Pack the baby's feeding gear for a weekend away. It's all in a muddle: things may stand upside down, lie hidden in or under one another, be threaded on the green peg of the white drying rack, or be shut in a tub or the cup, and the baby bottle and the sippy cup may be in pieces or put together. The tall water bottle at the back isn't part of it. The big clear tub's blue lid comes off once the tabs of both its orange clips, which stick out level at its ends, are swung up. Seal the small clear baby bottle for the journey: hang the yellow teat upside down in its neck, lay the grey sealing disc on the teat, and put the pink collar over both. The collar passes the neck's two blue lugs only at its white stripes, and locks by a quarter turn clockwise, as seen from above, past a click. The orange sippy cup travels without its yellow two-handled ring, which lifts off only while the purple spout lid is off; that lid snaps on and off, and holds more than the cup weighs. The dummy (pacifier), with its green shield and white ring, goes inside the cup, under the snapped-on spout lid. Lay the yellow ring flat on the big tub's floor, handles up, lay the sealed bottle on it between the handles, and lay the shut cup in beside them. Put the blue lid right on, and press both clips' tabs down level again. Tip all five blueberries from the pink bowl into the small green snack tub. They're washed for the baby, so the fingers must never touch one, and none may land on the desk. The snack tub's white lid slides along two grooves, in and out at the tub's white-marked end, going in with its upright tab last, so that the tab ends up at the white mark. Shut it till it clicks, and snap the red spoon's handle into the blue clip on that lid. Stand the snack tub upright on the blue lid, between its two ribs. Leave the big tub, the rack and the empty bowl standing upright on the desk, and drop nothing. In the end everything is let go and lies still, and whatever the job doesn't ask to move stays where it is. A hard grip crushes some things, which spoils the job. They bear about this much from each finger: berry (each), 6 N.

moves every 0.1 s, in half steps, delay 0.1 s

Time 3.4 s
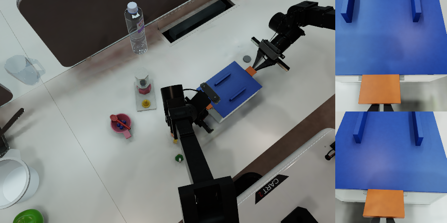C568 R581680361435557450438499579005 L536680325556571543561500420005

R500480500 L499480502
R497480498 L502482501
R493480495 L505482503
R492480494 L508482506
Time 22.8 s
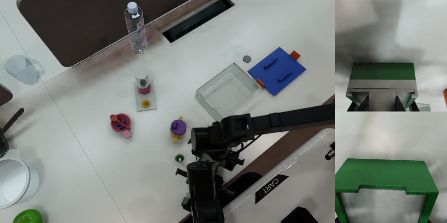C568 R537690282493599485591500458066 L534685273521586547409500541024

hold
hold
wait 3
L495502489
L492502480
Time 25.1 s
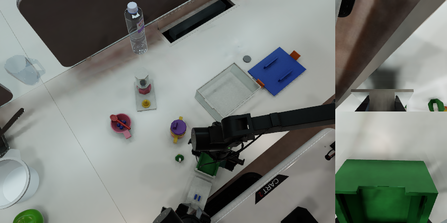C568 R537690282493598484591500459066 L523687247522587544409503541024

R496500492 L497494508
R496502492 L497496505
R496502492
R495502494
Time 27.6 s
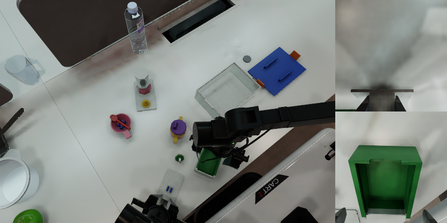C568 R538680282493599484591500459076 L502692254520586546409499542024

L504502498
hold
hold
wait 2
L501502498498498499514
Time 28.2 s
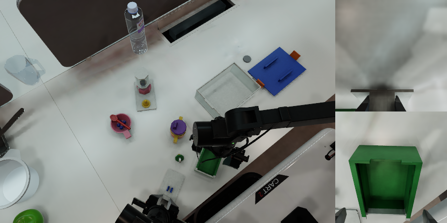C568 R538680282493598484591500459076 L502692254521586546409499542024

L501502498498500499508
L500500500498500499505
hold
hold
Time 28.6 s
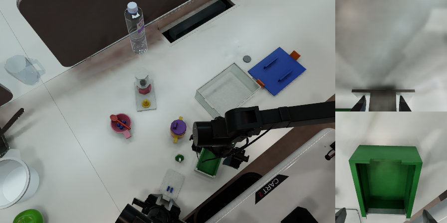C568 R538680282493598484591500459076 L503692254522586546409500542032

hold
R528478522502492504500 L494464488
R557458545506484509500 L489428478
R566440559507480515500 L482412495499514509500
R561440563508480516500 L481418513495530514500
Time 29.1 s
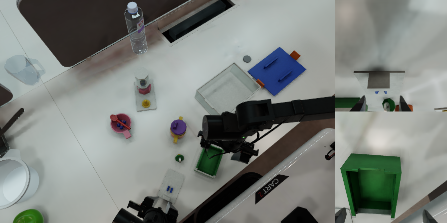C568 R545676287492598484594502465076 L500684252519587545409499542032

R559450556511480512500 L468450549494548525500
R559454549509482511500 L461482573493558531500
R535472530507488507500 L455496585492564536495
R512490514505494503500 L447496590494564540495
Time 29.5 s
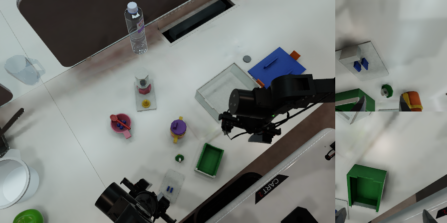C568 R556666297486598487596511475076 L493676262518592535427489568031

L447496590494566540495
L448496588492568539500
L450494589492568539500
L449494586491568538500
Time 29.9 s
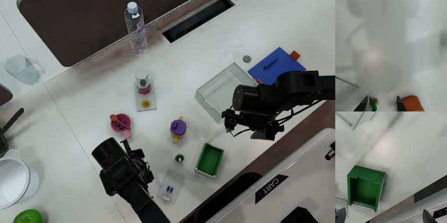C568 R557665298485598488597511476076 L484676279508597525466479592026

L450494585488568538500
L451494583488568538500
L450492585486570537500
L449492584486570537500
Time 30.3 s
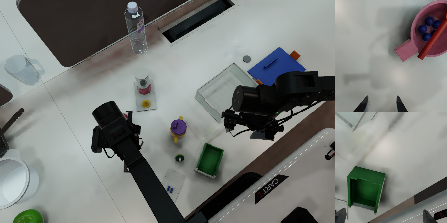C568 R557666298485598488597512477076 L474675297495598517512483598026

L450492585485570536500
L450492585485570536500
L470494550491544523500
L488494514495520511500
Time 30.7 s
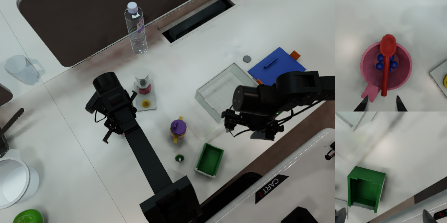C568 R557666298485598488597512477076 L466675313481597515553497585026

L496492502499506504500
L494492501
L496494502
L496494502
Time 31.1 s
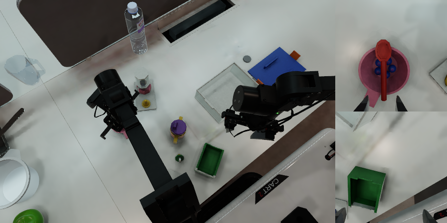C568 R557666298485598488597512477076 L465675314480597514557500582026

L496496502
L498496503
L498496503
L499496502
hold
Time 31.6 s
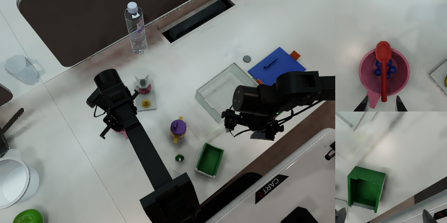C568 R557666298485598488597512477076 L465675314479597514558500582026

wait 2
L496522502
L492546501499498502500
L492554501
L490550503
L495542504
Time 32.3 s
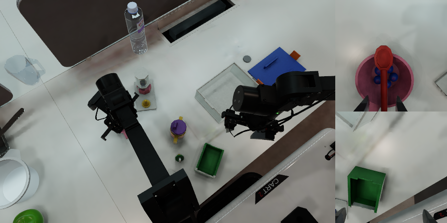C568 R557666298485598488597512477076 L464681314478597514557501582026

L495538504
L496526502
L498516499
L500510497
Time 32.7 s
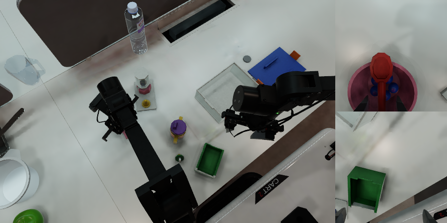C568 R557666298485598488597512477076 L463685315478596515557501582026

L501510498
L501508498
L501508498
L501508498
L501506498
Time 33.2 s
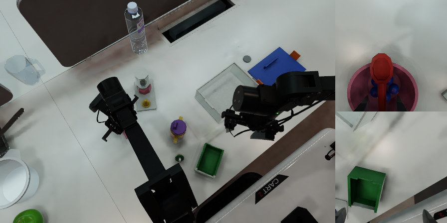C568 R557666298485598488597512477076 L463686315478596514557501582026

hold
hold
hold
L500500500498500499474
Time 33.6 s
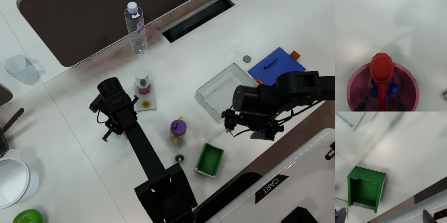C568 R557666298485598488597512477076 L463686315478597514557501582026

L500500500498500499474
L501500498498500499487
L501498498500500500493
L501498498500500500493
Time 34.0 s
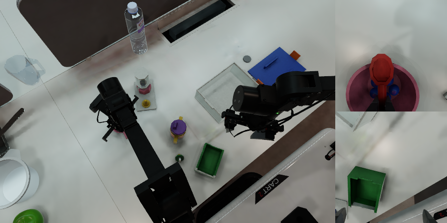C568 R557666298485598488597512477076 L463687315478597513557501582007

L501498498500500500493
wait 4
L506466492500506500493
L512434486500510500493
L540452457500536500493
L564488433501558498493
L578516423501572498493
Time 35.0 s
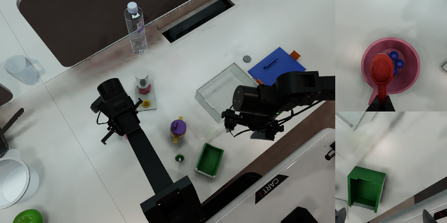C568 R557666298485598488597512477076 L468680307481597514567503574007

L574516432506574499493
L572514436507576500493
L572514433507576500493
L573516431506576502493
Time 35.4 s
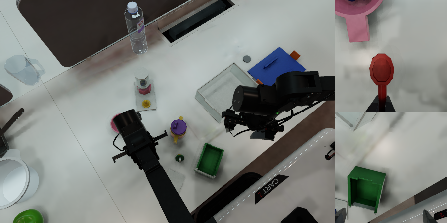C568 R557666298485598488597512477076 L483683290491598520593501537007

L573514431506574502493
L570514435506572499493
L571514437504570498493
L568516438504568498493
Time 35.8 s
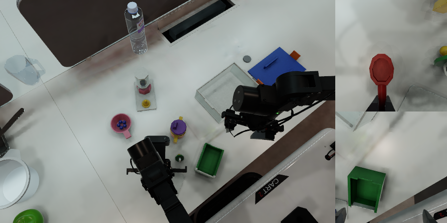C568 R557666298485598488597512477076 L497686275501597523600500493007

L569516436504568498493
L545510463502544497493
L521502491502520497493
L507500507504506498493
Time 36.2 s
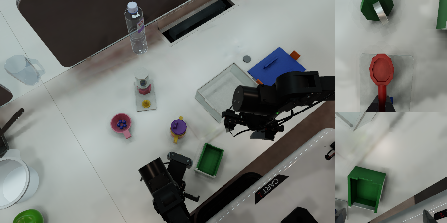C568 R557666298485598488597512477076 L506689264509597522592500462007

L507500507
L505500506
L504498508
L504500505
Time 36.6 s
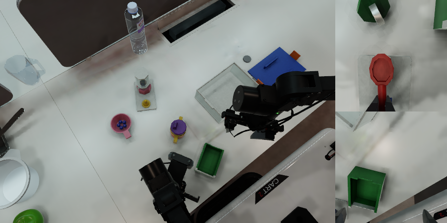C568 R557666298485598488597512477076 L507689264509597522592500460007

L502500504
hold
hold
hold
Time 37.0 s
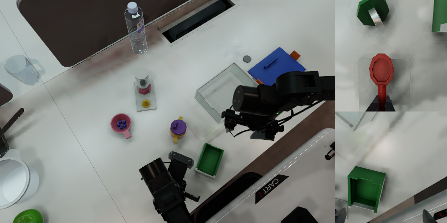C568 R557666298485598488597512477076 L507688265510597523592500460007

hold
L500506503
L502510504500502500493
L502516504
L502520501
L500522500
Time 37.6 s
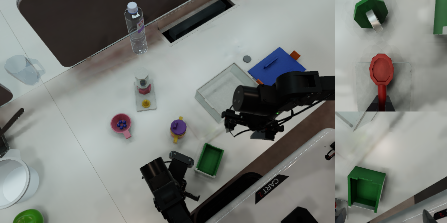C568 R557666298485598488597512477076 L507691265511597523591500459007

L500520500
L500514497
L498506499
L498504499
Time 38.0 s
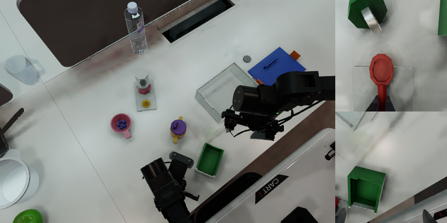C568 R557666298485598488597512477076 L507693266511597523591500459007

L498504499
L498504499
L498504499
L498504499
L498504499
L498504499499500502514
L498504499499500502514
L500504497497500500511
L503504492
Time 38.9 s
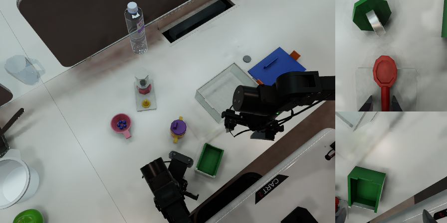C568 R557666298485598488597512477076 L507693266510597524591501459019

L503504492
L503504492
L503504492
R533496526505490503500 L501468488
R568492553509482509500 L497432483
R579488568512478511500 L470424515500480500500
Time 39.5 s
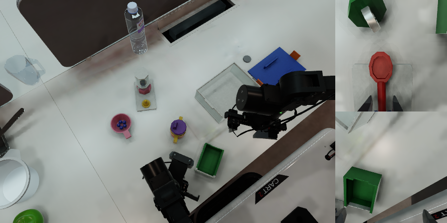C568 R561665300484598489597513480076 L507690265511597522591499459019

R572488565515478510500 L443438546502460501500
R540496538508484506500 L423466571502442501508
R511498515503492502500 L413480586503432502508
L408488592507430505509
